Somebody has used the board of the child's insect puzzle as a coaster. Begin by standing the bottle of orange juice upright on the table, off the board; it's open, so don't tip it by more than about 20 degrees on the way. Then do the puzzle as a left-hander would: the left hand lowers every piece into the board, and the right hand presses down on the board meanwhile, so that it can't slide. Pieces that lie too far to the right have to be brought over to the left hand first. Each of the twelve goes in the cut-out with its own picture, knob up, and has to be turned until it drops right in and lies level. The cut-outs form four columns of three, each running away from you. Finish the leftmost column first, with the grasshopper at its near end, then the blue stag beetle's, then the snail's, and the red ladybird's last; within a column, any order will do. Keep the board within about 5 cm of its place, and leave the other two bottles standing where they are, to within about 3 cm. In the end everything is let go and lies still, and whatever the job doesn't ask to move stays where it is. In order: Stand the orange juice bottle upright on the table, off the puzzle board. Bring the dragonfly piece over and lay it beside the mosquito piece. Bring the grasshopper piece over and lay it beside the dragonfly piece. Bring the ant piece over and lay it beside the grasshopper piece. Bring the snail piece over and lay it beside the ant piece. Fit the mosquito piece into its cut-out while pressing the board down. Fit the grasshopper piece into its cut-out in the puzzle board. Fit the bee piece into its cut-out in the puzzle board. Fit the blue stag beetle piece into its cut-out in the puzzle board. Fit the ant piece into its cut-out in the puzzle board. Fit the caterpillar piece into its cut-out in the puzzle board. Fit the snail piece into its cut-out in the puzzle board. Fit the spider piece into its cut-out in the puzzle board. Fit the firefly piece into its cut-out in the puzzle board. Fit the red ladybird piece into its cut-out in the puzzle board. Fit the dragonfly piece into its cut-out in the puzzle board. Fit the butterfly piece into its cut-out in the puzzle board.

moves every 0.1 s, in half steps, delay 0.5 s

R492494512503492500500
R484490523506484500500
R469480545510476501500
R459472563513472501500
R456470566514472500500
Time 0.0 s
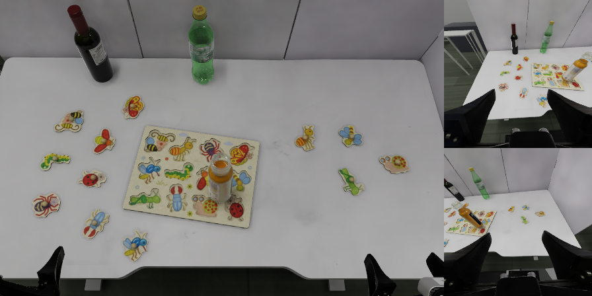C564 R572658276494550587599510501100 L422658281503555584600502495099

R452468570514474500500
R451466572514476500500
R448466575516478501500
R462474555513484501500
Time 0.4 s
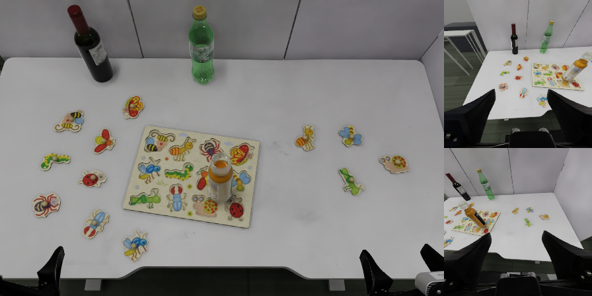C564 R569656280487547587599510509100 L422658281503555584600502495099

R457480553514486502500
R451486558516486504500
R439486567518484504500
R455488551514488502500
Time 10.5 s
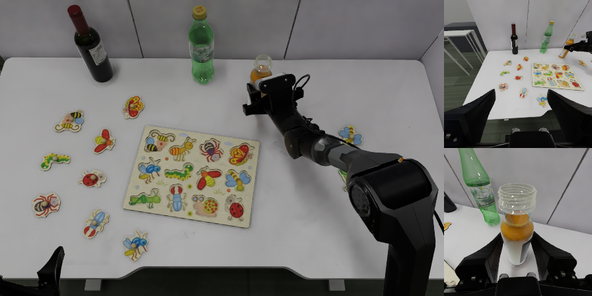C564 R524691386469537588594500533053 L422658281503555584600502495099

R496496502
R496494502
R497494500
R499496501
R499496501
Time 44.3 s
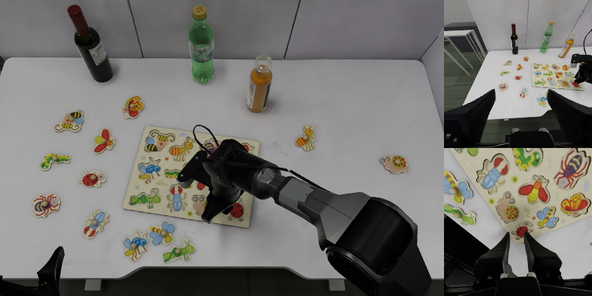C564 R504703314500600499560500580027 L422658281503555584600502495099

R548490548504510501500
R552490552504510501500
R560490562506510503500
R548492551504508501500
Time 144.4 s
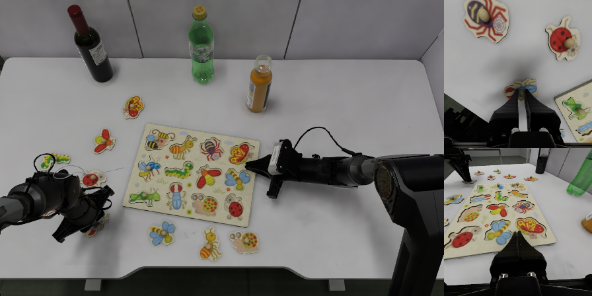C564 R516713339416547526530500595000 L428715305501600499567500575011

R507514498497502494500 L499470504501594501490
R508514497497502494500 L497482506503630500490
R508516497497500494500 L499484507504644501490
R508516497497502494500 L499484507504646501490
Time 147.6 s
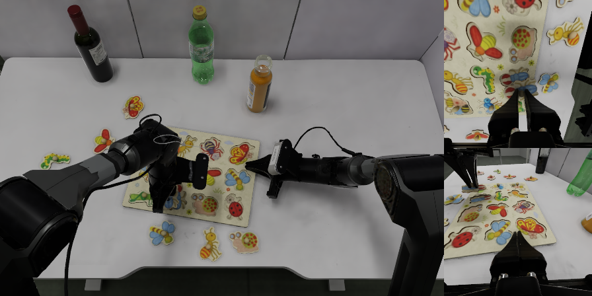C564 R516713339416547526530500595000 L469707318493599490491490401011

R508514497497502494500 L509502508
R507514498497502494500 L509500508
R508514497497502494500 L507496510
R508514497497502494500 L504492510
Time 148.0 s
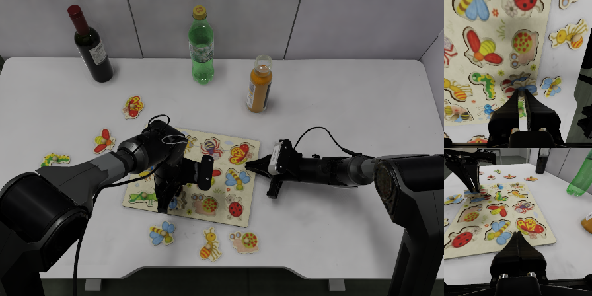C564 R516713339416547526530500595000 L471709318492599489489488401011

R508516497497500494500 L503490508
R508516497497500494500 L503490508
R508514497497502494500 L503490508
R508514497497502494500 L503490508
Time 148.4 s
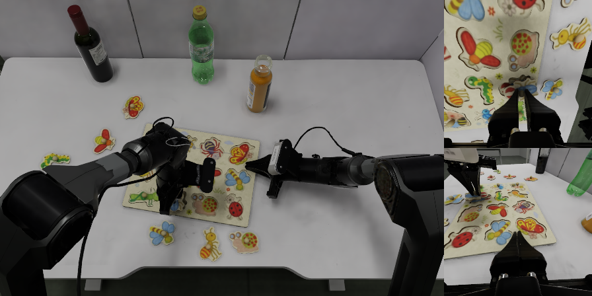C564 R516713339416547526530500595000 L472711318491599488489487401011

R508514497497502494500 L503490506
R508516497497502494500 L502492504
R508516497497502494500 L500494500
R508514497497500494500 L499496499
R508514497497500494500 L499496499
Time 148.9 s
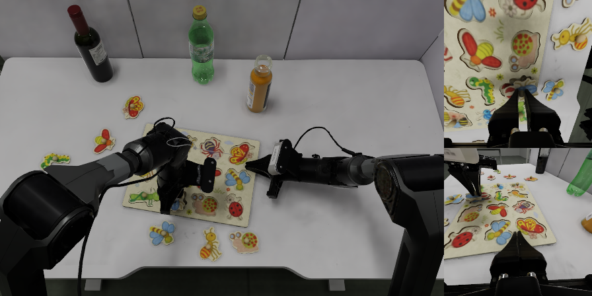C564 R516713339416547526530500595000 L472711319491599489488488401011

R508514497497502494500
R507514498497502494500
R508514497497502494500
R508514497497502494500
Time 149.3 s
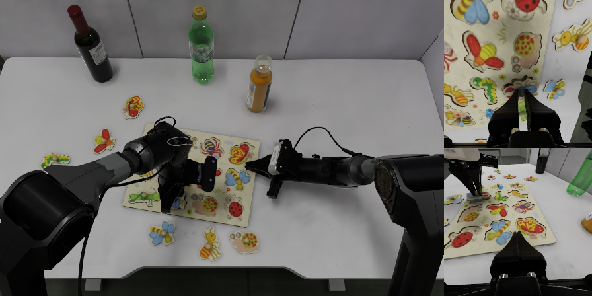C564 R516713339416547526530500595000 L472711319491599491488489401011

R508516497497502494500
R507516496497500494500 L497510497500504500490
R508514497497500494500 L496518496499506501490
R508514497497502494500 L496518496
R507514498497502494500 L499518499
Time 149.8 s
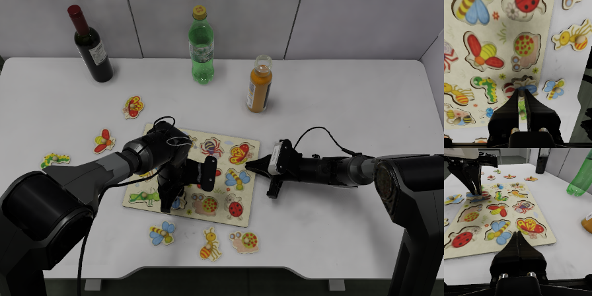C564 R516713339416547526530500595000 L472710319491599490488489401011

R508514497497502494500 L500518500
R508514497497500494500 L500518500
R508516497497500494500 L500518500
R508514497497502494500 L501516501
R507514498497502494500 L501516501
R508514497497502494500 L503516503
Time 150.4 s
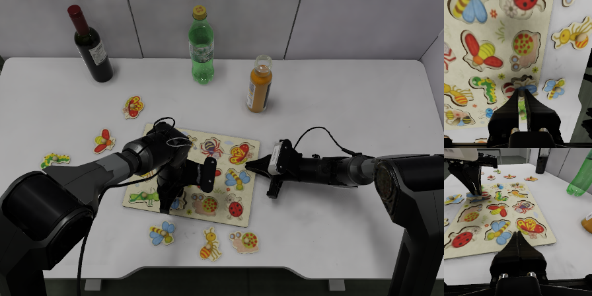C564 R516713339416547526530500595000 L472711319491599491487490401011

R508516497497502494500 L503514506
R508516497497502494500 L504514507
R508514497497500494500 L504512507
R508514497497500494500 L506510508
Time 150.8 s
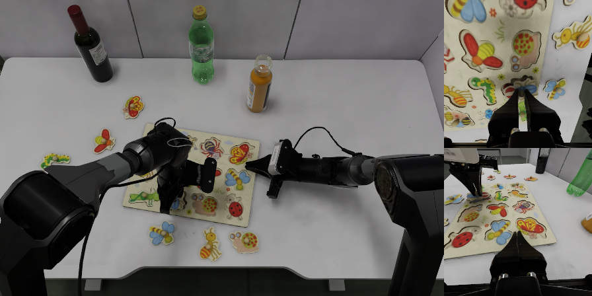C564 R516713339416547526530500595000 L472712319491599490487489401011

R508514497497502494500 L506510508
R507514498497502494500 L507508510504502496490
R507514498497502494500 L506508508508502494490
R508516497497502494500 L504512507511502491490
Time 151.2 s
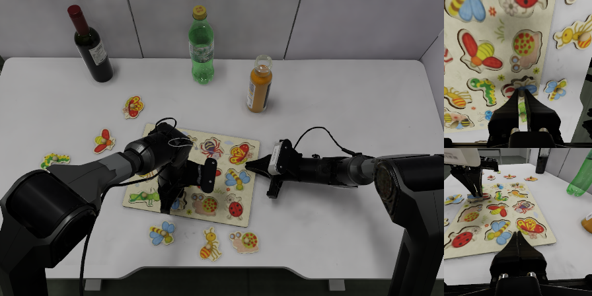C564 R516713339416547526530500595000 L472712319491599490487489402011

R508516497497500494500 L503512503514502491490
R508516497497500494500 L501512501515502490490
R508514497497502494500 L501510501514502491490
R508514497497502494500 L501510501510502493490
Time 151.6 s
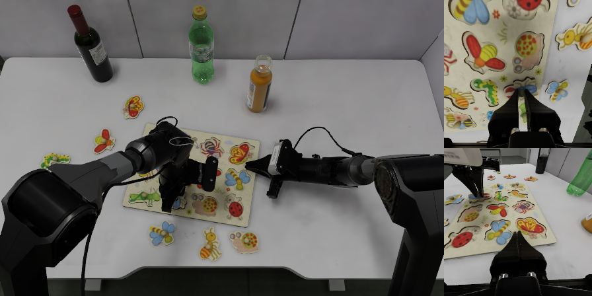C564 R516713340416547526530500595000 L473712320491599491486490401011

R508514497497502494500 L501508501506500497490
R508516497497500494500 L501506501
R508516497497500494500 L501506501
R508514497497502494500 L501506501
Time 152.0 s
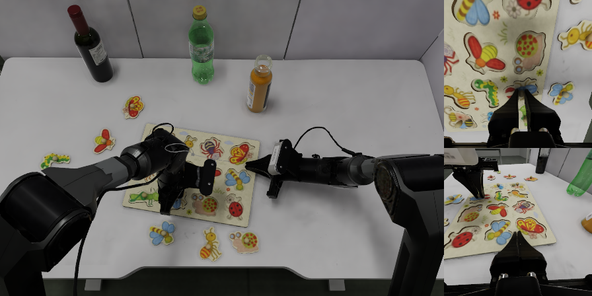C564 R516713340416547526530500595000 L473714320495600497485497401011

R507514498497502494500 L501506501
R508514497497502494500 L501506501
R508514497497502494500 L501506501
R508516497497502494500 L501504501
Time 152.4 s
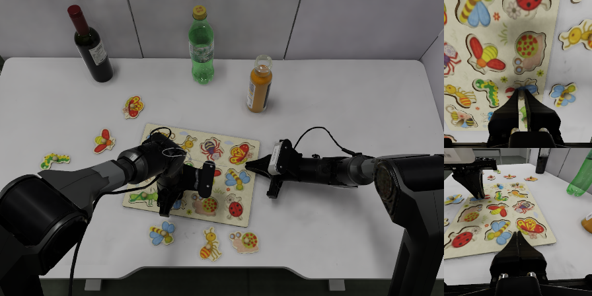C564 R516713340416547526530500595000 L473714320497600500485500401011

R508514497497502494500 L501504501
R508516497497500494500 L501504501
R508516497497500494500 L501504501
R508514497497502494500 L501504501
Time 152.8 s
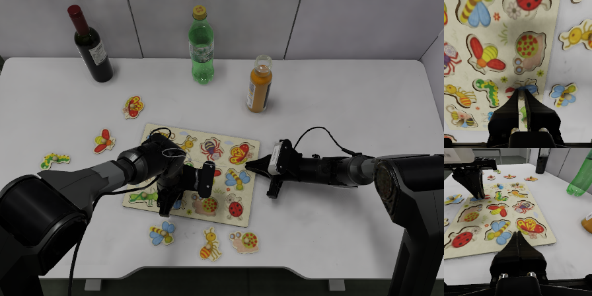C564 R516713340416547526530500595000 L473714320497600500485500401011

R507514498497502494500
R508514497497502494500
R508516497497502494500
R508516497497500494500
R508514497497500494500 L500504500501500499517
R508514497497502494500 L500504500501500499517
R507514498497502494500 L500494500499500499513
R507514498497502494500 L496486490
R508514497497502494500 L494456489
R508516497497500494500 L496428490
R508516497497500494500 L504422482499486499500
R508514497497502494500 L516426474503472497500
R508514497497502494500 L523450464504460496500
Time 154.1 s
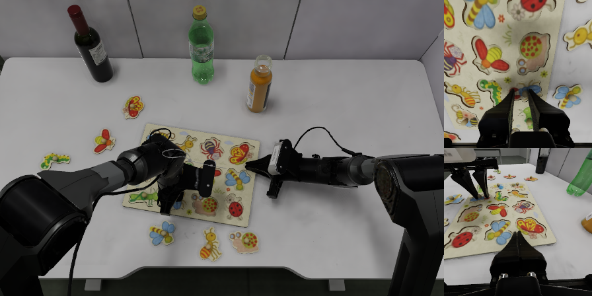C564 R516713340416547526530500595000 L473714322498600503484503401026

R508514497497502494500 L523468458504454496500
R508516497497502494500 L520482456504452496500
R507516496497500494500 L522486457504450496500
R508514497497500494500 L523484461507450493500
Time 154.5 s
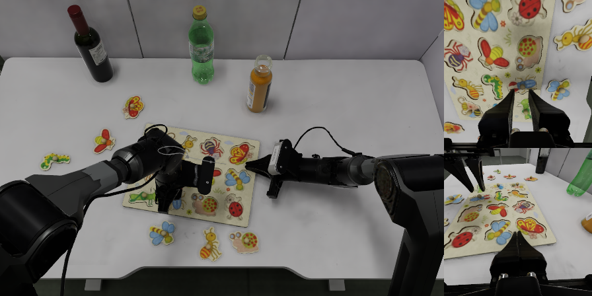C564 R516713340416547526530500595000 L474707320498600503488502401026

R508514497497502494500 L525484463508450491500
R507514498497502494500 L525484463508452491500
R508514497497502494500 L525484463507452490500
R508516497497502494500 L525484463507452490500
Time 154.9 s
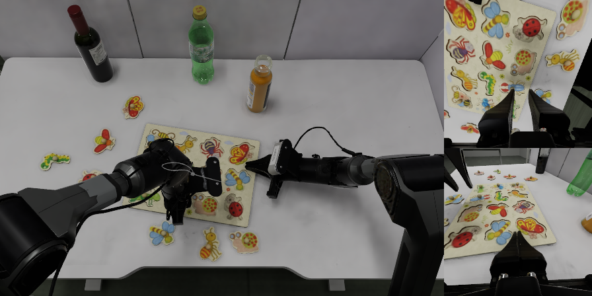C564 R516713340416547526530500595000 L478704314498600504512505401026

R507516496497500494500 L525484463505450489500
R508514497497500494500 L526484464507450487500
R508514497497502494500 L526484464505450486500
R508514497497502494500 L526484464505452486500
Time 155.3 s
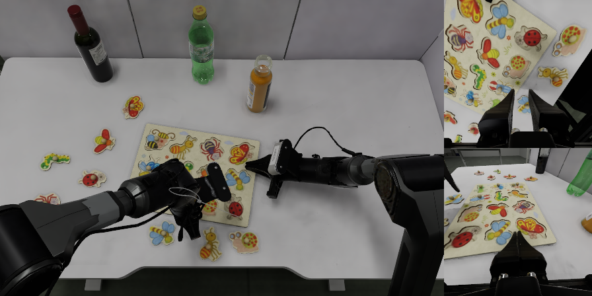C564 R516713340416547526530500595000 L482704307500600508539508408026

R508514497497502494500 L525484463504452484500
R508516497497502494500 L523488467502456486500
R508516497497500494500 L519492471502460486500
R508514497497500494500 L516494477503466489500
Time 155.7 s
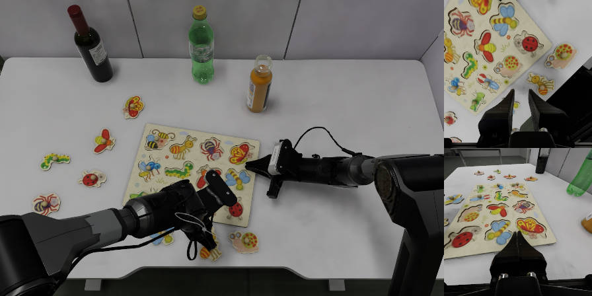C564 R516713340416547526530500595000 L487704301502599512562508422026

R508514497497502494500 L510492487503478491500
R508514497497502494500 L506496494503488494500
R508514497497502494500 L501500499503494497500
R508516497497502494500 L501504499
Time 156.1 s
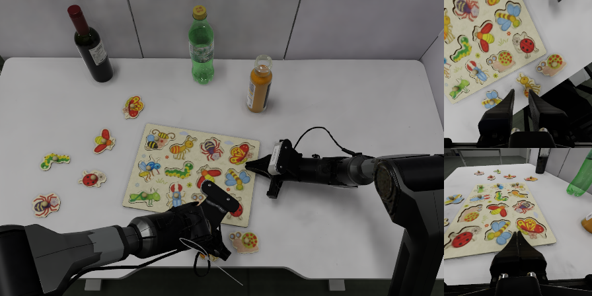C564 R516713340416547526530500595000 L491704295506599515580505440026

R508514497497502494500 L500508500500496500500
R508516497497500494500 L499512499500496500500
R508516497497500494500 L499510499
R508514497497502494500 L499504499
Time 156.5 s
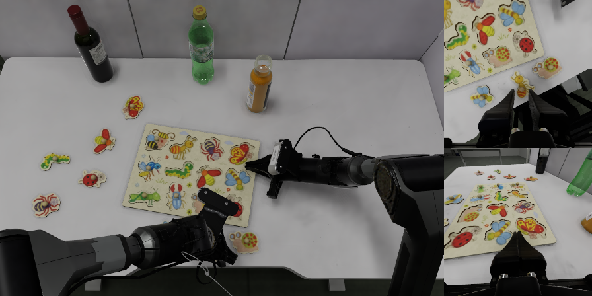C564 R516713340416547526530500595000 L493705292508598517587501451026

R508514497497502494500
R508514497497502494500 L496496502
R508516497497502494500 L496496502
R508516497497502494500 L496496502
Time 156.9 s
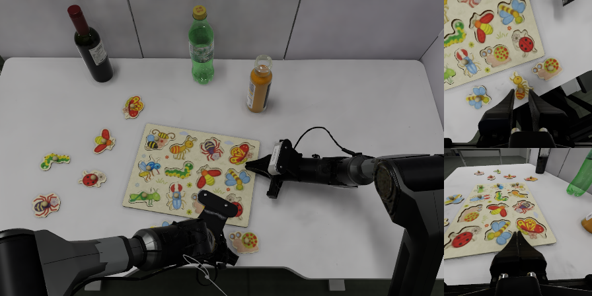C564 R516713340416547526530500595000 L494707292509598517588500453026

R508514497497500494500 L496496502
R507514496497500494500 L496496502
R508514497497502494500 L496496502
R508514497497502494500 L499496501
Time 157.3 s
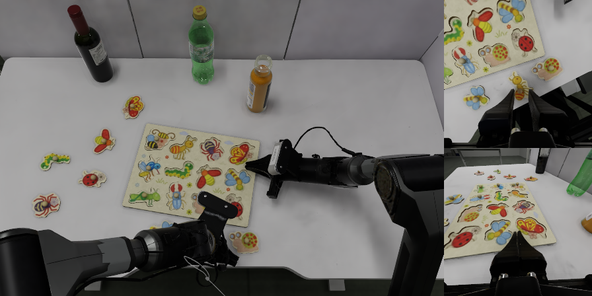C564 R516713340416547526530500595000 L494708292510598518588500453026

R508514497497502494500
R508516497497500494500 L501496501
R508516497497502494500 L501496501
R508514497497502494500 L503496503
R508514497497502494500 L501512499501498499500
R508516497497502494500 L500526497
R508514497497500494500 L498536496
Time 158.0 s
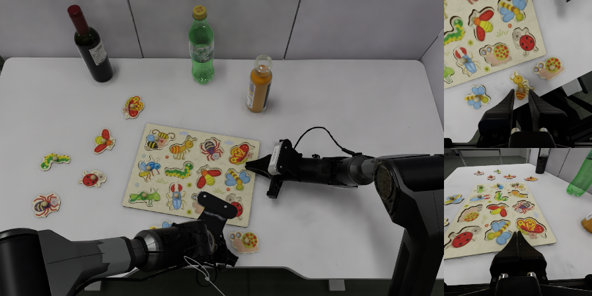C564 R516713340416547526530500595000 L493708292508598518588501453026

R508514497497500494500 L497544494
R508516497497502494500 L497538494
R507514498497502494500 L500530494
R508514497497502494500 L500520494
R508514497497502494500 L497516494
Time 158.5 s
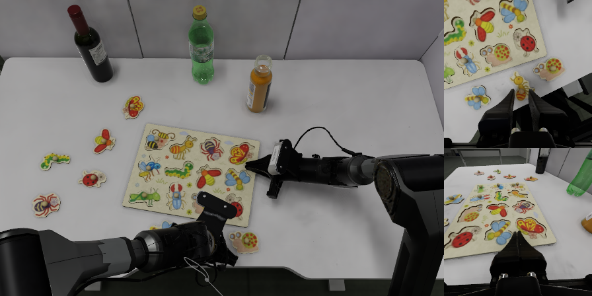C564 R516713340416547526530500595000 L493709292509598519589501454026

R508516497497502494500 L497514494
R508516497497500494500 L497514494
R508514497497500494500 L497512494497498500493
R508514497497502494500 L497512494497498500493
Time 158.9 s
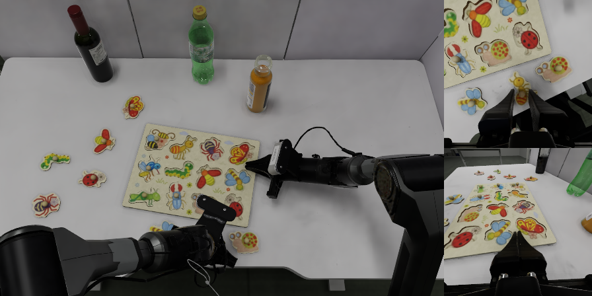C564 R516713340416547526530500595000 L493713292509598519589501454026

R507514498497502494500 L497510494497498500476
R508514497497502494500 L497506497497498500479
R508516497497502494500 L499486499499498501490
R508516497497502494500 L499468499499500501490
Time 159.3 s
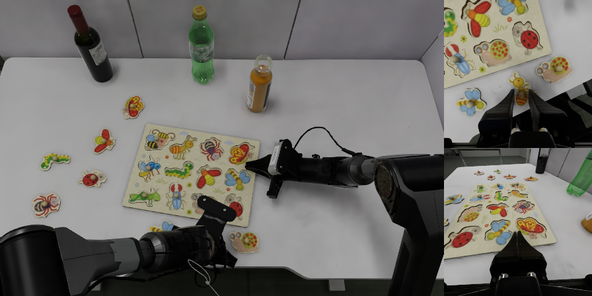C564 R516713340416547526530500595000 L493714292509598519589501454025

R507514496497500494500 L495438509499502501490
R508514497497500494500 L495408520499506501490
R508514497497502494500 L488422547497514503490
R508514497497502494500 L482446568494520506490
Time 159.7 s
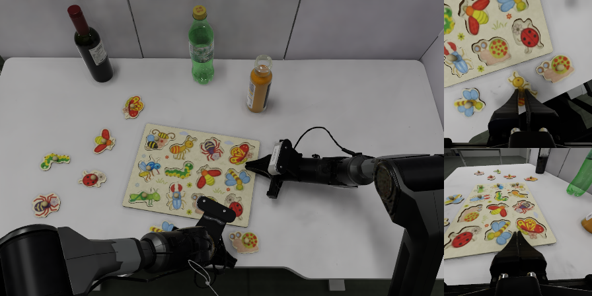C564 R516713340416547526530500595000 L493714292509598519589501454011

R508514497497502494500 L475470581493526507490
R508516497497502494500 L482480560496522504490
R508516497497502494500 L482488560493524504490
R508514497497500494500 L479492566493526504490
